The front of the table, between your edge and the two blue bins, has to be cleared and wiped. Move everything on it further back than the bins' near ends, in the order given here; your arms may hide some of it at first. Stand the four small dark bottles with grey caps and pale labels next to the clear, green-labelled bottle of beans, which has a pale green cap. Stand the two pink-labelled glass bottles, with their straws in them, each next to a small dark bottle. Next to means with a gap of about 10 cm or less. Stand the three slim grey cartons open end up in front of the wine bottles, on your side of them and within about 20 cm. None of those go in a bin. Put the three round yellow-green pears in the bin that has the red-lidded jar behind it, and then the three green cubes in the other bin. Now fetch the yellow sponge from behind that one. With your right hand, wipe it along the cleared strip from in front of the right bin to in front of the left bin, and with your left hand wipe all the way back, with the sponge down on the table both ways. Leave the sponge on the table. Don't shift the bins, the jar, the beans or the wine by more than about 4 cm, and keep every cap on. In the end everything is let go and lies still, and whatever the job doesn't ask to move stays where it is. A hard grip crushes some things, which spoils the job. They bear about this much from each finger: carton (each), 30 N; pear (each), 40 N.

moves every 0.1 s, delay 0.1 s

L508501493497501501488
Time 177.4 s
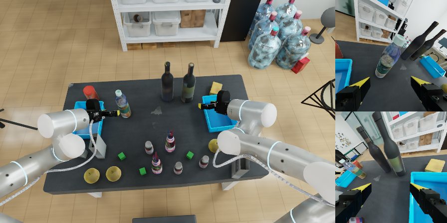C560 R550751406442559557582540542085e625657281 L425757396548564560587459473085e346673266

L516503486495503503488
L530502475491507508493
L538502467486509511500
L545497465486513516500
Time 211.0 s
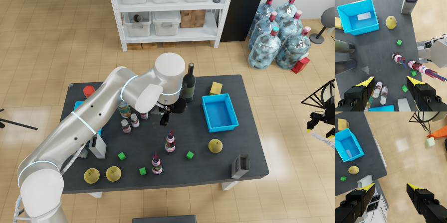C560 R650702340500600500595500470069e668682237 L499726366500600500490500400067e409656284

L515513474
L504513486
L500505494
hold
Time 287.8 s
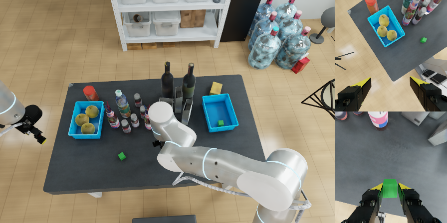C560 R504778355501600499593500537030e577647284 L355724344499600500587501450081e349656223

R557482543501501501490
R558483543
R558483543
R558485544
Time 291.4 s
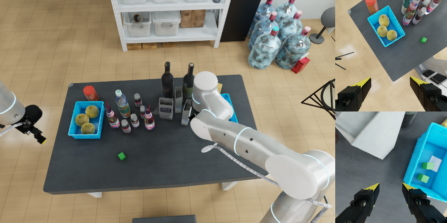C560 R539772381500600500590500544049e594650287 L355724344499600500587501450081e349656223

R433507464500494500500
R431507468500494500513
R430507470500495500513
R429507474500495500506
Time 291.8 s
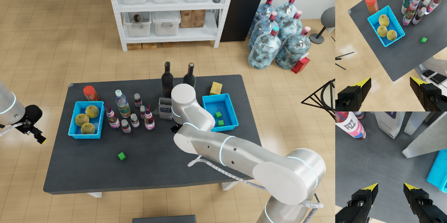C560 R515775368500600500588500548061e582649286 L355724344499600500587501450081e349656223

R428506477500495500500
R426506479501495500500
R425506480501495500500
R425506482500495500500
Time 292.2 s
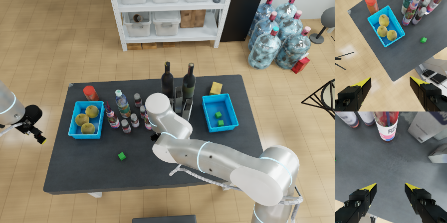C560 R489777359500600500586500552061e566651287 L355724344499600500587501450081e349656223

R426506483500495500500
R425506485501496500500
R424507485501496500500
R424507486501496500500
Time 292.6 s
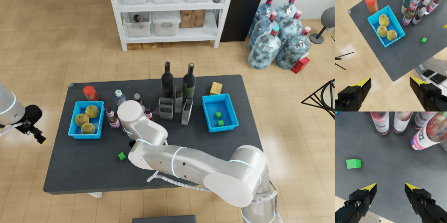C560 R462780352501600500583500555061e548657287 L355724344499600500587501450081e349656223

R425506487500497501500
R435505490500497501500
R446504493
R469502495
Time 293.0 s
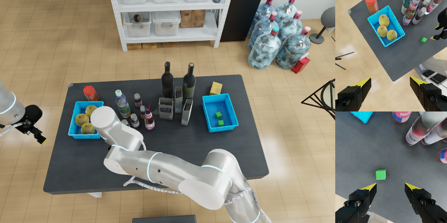C560 R439782348501600500582499558061e533665287 L355724344499600500587501450081e349656223

R486501497
R496499499
R497499499
R498500498
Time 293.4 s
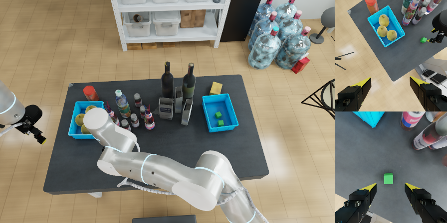C560 R436782348500600500581500558061e530667287 L355724344499600500587501450081e349656223

R498501498
R499500498
R499500498
hold
hold
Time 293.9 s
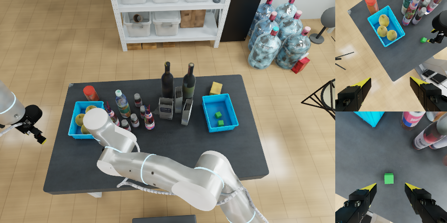C560 R436782347500600500581500558061e530668287 L355724344499600500587501450081e349656223

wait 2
R499509500500499500500
R498517501500498500500
R500531500
R501539500500498499500
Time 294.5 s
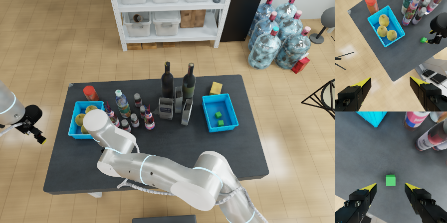C560 R433787347499600500580501560061e528669287 L355724344499600500587501450081e349656223

R504535500
R506527500
R505514502500500499492
R504507503500500499492
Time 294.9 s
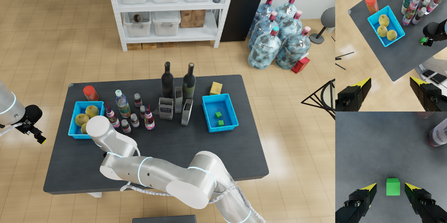C560 R434796346500600500579500561058e525673288 L355724344499600500587501450081e349656223

R503503504500500500484
R502502504500500500484
R503502503500500499484
R503501503500500499484
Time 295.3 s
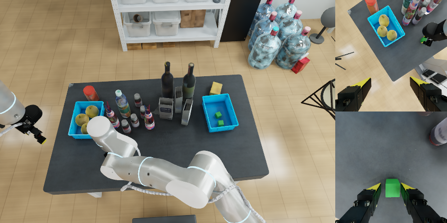C560 R434797346500600500579500561037e525674289 L355724344499600500587501450081e349656223

R502501502500500500484
R501501501500500500484
R501501501500500500484
R501501501500500500492
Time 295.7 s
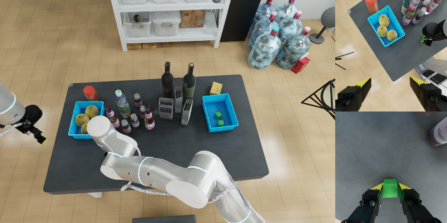C560 R434797347500600500579500561030e526673289 L355724344499600500587501450081e349656223

R504491501500501500492
R507482501500501500492
R525474500500502500490
R540471499500503501490
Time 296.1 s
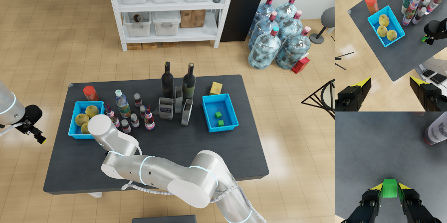C560 R439793347501600500580500560030e530669288 L355724344499600500587501450081e349656223

R556475499500505501490
R565479499500506500490
R570484497500506499490
R570486497500506500490
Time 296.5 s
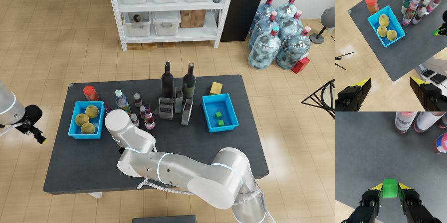C560 R462785348500600500584500554030e546657286 L355724344499600500587501450081e349656223

R570488497500506500490
R571489497500507500490
R570489500500507500490
R569489503500507500490
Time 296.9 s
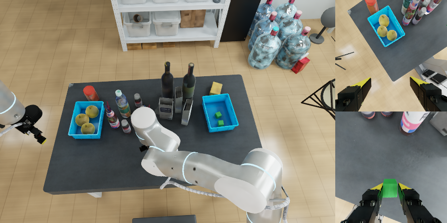C560 R489782349500600500588500547030e563648282 L355724344499600500587501450081e349656223

R568489509500507500490
R567490513500507500490
R565490520500508501490
R565490524500509501490
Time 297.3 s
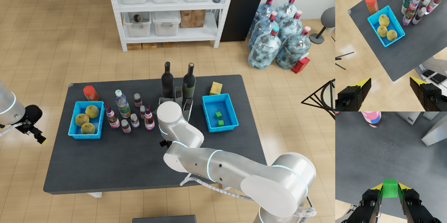C560 R514778355500600500592499540030e579644280 L355724344499600500587501450081e349656223

R562490531500509501490
R559490536500508501490
R555490543500509501490
R551490547500509501490
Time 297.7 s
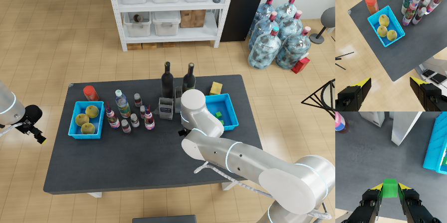C560 R536775369501600499595500530030e589645281 L355724344499600500587501450081e349656223

R547490552501508501490
R543490555501508501490
R540492558501509500490
R538493560501508500490
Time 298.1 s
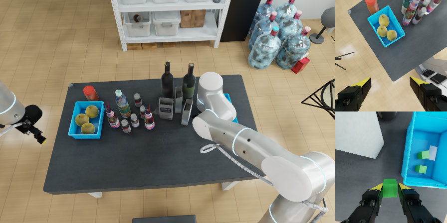C560 R553772389500600499598500521030e592651288 L355724344499600500587501450081e349656223

R537497561501507500490
R537499562501507500490
R536508560501507500490
R534514560502507501490
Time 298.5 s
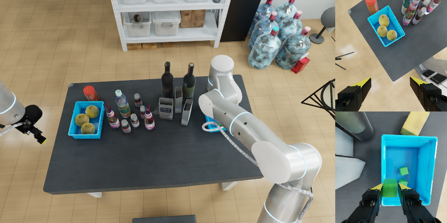C560 R568772412500600499599500512030e589661301 L355724344499600500587501450081e349656223

R528529549501506500490
R522541540501505500490
R510546521
R502545509
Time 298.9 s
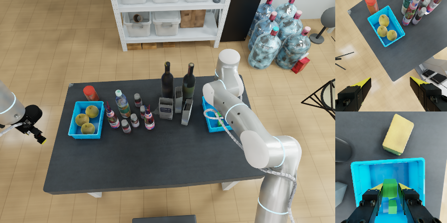C560 R577786428501600501600499506030e586675312 L355724344499600500587501450081e349656223

R497533502
R495524499
R495512500
R495504499
